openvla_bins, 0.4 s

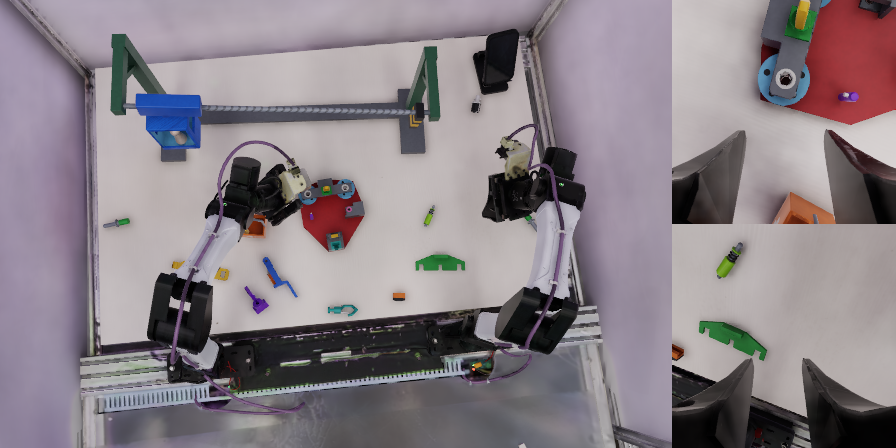R 349 -33 1276, -38 -9 92, 91 -23 35, 38. L -110 -61 1355, 65 -19 73, 43 89 -16, 57. Camera 1391, 1 -19 -98

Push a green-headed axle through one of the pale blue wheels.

157 118 146 96 160 100 111 128 128 128 128 128 128 168
